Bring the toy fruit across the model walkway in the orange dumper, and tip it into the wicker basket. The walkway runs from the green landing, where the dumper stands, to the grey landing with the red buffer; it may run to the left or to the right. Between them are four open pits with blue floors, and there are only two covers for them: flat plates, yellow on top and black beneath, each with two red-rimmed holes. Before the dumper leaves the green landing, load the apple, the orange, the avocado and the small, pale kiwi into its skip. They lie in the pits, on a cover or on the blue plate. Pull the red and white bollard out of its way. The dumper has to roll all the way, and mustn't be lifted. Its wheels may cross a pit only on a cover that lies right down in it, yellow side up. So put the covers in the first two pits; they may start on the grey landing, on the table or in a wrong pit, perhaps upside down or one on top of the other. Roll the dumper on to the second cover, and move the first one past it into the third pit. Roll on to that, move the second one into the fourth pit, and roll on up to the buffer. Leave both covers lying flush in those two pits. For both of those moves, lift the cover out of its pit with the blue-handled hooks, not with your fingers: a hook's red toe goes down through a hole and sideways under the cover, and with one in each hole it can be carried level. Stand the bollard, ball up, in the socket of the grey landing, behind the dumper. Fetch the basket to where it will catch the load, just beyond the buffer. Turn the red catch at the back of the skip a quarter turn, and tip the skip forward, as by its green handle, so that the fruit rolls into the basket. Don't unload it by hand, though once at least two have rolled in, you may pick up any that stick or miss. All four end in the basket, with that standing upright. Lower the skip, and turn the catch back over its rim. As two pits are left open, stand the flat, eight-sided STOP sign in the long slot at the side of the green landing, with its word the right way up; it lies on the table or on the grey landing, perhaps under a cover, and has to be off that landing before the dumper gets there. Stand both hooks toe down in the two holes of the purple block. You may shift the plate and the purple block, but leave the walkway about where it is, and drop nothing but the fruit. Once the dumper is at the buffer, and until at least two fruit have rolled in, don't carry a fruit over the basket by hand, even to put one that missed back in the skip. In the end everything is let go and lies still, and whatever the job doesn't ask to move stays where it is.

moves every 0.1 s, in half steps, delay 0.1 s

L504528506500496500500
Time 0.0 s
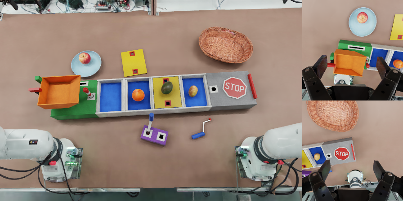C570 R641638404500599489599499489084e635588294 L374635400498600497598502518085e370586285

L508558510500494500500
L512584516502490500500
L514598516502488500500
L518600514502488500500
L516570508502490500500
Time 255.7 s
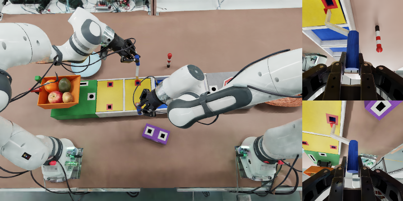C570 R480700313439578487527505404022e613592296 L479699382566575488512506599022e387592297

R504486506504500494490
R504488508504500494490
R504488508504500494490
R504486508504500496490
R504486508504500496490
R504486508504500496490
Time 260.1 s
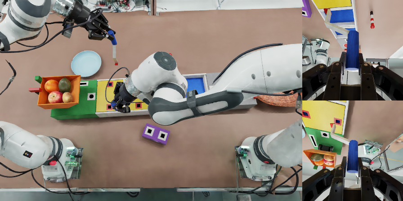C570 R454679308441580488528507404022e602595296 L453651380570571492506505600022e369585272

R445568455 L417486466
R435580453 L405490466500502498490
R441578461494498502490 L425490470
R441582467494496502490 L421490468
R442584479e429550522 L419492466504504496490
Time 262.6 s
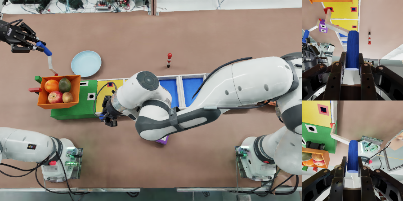C570 R441687300440579487527505404022e590601294 L383651366574568496500507600022e358587253

R492556492 L411482474504504498490
R492554490 L428484480
R494552492 L426486482504504498490
R496554494 L422488482
R496554494 L408488482502504498490
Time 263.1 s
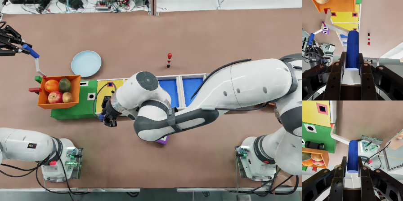C570 R441687299440579487527505404022e590601293 L369650362575567497499505600022e357588252

R498556494 L426490488
R496554494 L422492490
R496554492 L418496490
R496554492 L406498488500506498490
R498556492 L424498492
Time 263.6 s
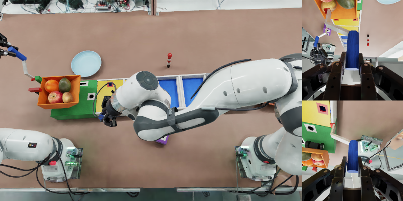C570 R441687299439579487527505404022e590601293 L355650359576565499497505600022e355587255

R498556494 L422508492
R498556494 L420520490500504500490
R498556494 L412528488
R498556494 L430520490
R498556492 L438534491500504498490
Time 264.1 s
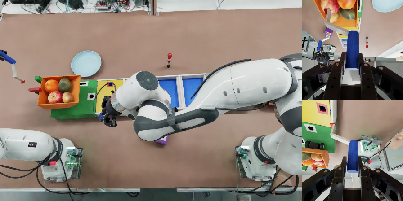C570 R441688299440579487527505404022e589601293 L342654357576565500496505600022e354587262

R498554492 L444546493
R496544494 L440562491
R496532496 L452548493
R496526496 L460556495500504498490
R496524496 L466564497
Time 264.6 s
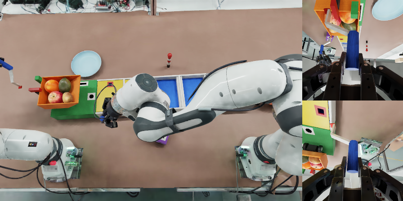C570 R441691299441579487528505404022e588602293 L334664355577564499496506600022e354586270

R496524496 L466578499502502496490
R496524496 L474562501
R496524498 L478568504504500494490
R498522498 L482572508506498494490
R498516498 L482580510506498494490
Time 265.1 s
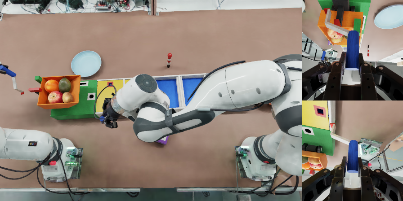C570 R440693299441579486529505404022e588603293 L329677354577564497497508600022e354587280

R498510498 L490582510506498494490
R500506498 L498576510506498494490
R500506498 L502566510506498494490
R500506500 L502546510506498496490
R500506500 L504534510506498496490
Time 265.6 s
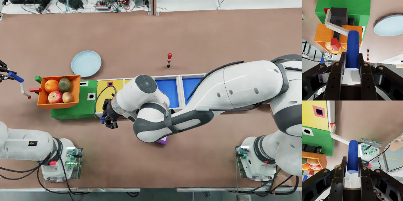C570 R440694298441579486529505404022e587603294 L329692354577564497496509600022e354589288

R500506500 L506526510508498496490
R500506500 L508522512508500496490
R500506500 L510520512508500494490
R500506500 L510520514508500496490
R500506500 L510520514508500496490
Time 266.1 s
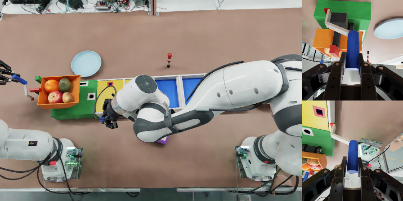C570 R440694299441579486529505404022e587603294 L330696353577563498496508600022e354589291

L508520514508500496490
L508518512508500496490
L506512512506500496490
L504508512506500496490
L504504514506498496490
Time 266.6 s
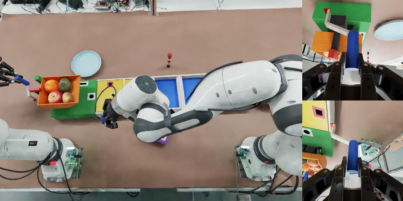C570 R440695299441579486529505404022e587604294 L331699353577563497496508600022e354589292

L504502514508498496490
L502502514508498496490
L504500514508500496490
L504500514508500496490
L504500514508500496490
L502500514506500496490
L502500514506500496490
L502500512506500496490
L502500512506500496490
L502500512506500496490
L518498516508500496490
L532498519508500496490
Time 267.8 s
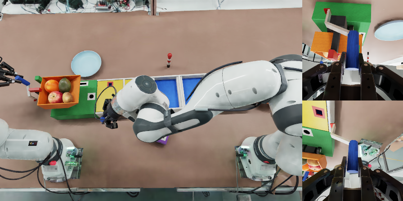C570 R440695299441579486529505404022e587604294 L331699354577563498496508600022e355590292

L540498517506500496490
L544496513506500496490
L550492511506498496490
L554486511506498496490
L572482512506496496490
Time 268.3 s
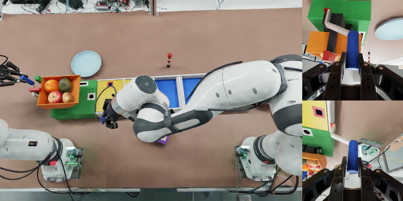C570 R440695299441579486529505404022e587604294 L337701355578563496499508600022e355589291

L586478512506494496490
L598474510506494496490
L608472508506494496490
L610472506506494496490
L608472506504492494490
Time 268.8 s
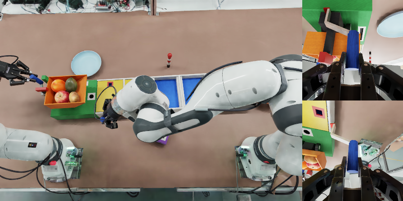C570 R440695299441579486529505404022e587604294 L350702357577564496500507600022e356587284

L606472506504492494490
L604472506504492494490
L602474506504494496490
L602474506504494496490
L602474506504494496490
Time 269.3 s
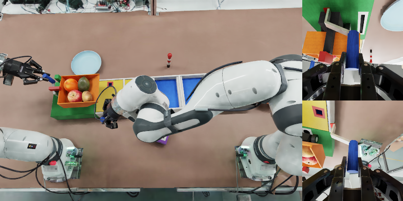C570 R440695299441579486529505404022e587604294 L366702358577564496500506600022e357586275

L602474506504492494490
L602474504504492494490
L600474504502494496490
L600474504502494496490
L600474504502494496490
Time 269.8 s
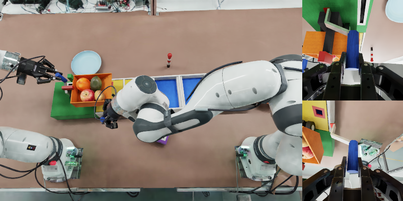C570 R440695299441579486529505404022e587604294 L382702359577563497499506600022e358586269

L600476504502494496490
L598476502502494496490
L596476502502494496490
L596476502502494496490
L596476502502494496490
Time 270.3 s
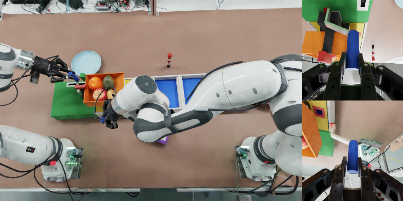C570 R440694299440579486529505404022e587604294 L399701360577563497499506600022e359586267

L596476502502494496490
L594476502502494496490
L594476502502494496490
L594476502502494496490
L592476502500494496490
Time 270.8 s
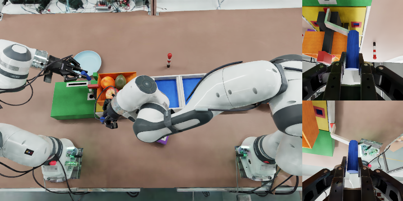C570 R440694299440579486529505404022e587604294 L415701361577563498499505600022e360585268

L592478502500494496490
L588478502500494496490
L566482501
L560484501
L552488503
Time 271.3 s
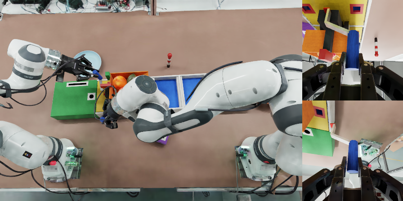C570 R440694299440579486529505404022e587604294 L429700361578563499498504600022e362585268

L548488505
L546490505
L542492507
L538492509
L530494509
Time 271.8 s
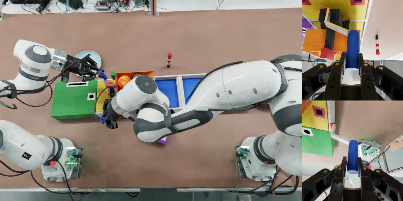C570 R440694298440579486529505404022e587604294 L435699361578563500498503600022e363585268

L530494511
L530494513
L534494513
L536494513
L530494513
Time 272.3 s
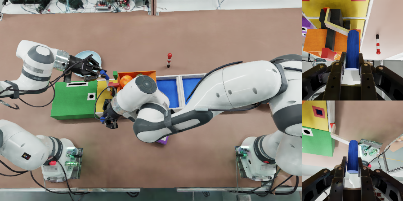C570 R440695298441579486529505404022e587604294 L438699361578562500498503600022e363585269

L524494513
L518494512
L516494514
L516492512
L514492512
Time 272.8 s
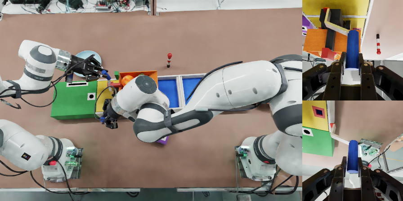C570 R440694298441579486529505404022e587604294 L439699361578562500497504600022e364585270

L512494510
L512494510
L512494510
L512494510
L512494510
L512494510
L510494508
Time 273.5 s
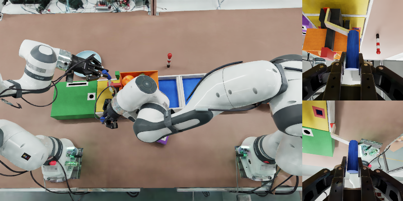C570 R440694299441579486529505404022e587603294 L440699362578562500497504600022e364585270

L506496506
L502498504
hold
hold
hold
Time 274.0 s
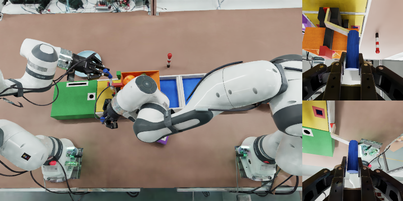C570 R440694299441579486529505404022e587603294 L441698362578562500496505600022e365585271

R498496522 L478492502500502500490
R495494544 L458482501
R492496568 L461478527500512510490
R488498582 L469474549502524518490
R483510564 L488474568500532522490
R477522537 L500488574499534524490
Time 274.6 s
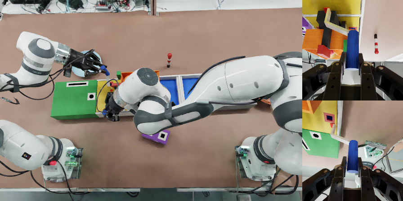C570 R443694310441580489526506404022e588604297 L438694368575567496503503600022e366585273

R472532513498496504490 L504504568498530522490
R468542497498494504490 L501528552496524518490
R468546497498494504490 L497540536496520514490
R466544499500494506490 L494542520496516512490
R466534501500496506490 L490530508498514510490
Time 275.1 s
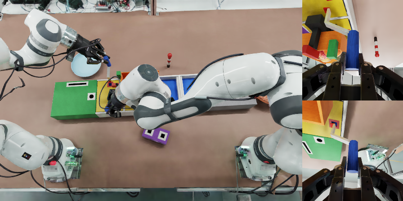C570 R443699311443581488527504404022e588605298 L441696379567573487514504599022e372586285

R466524501500496506490 L486522500498512506490
R468516499502496506490 L484518494500510504490
R468510499502496506490 L482518490500510504490
R468510501502496506490 L482520490500508502490
R468510501502496506490 L482522492502508502490
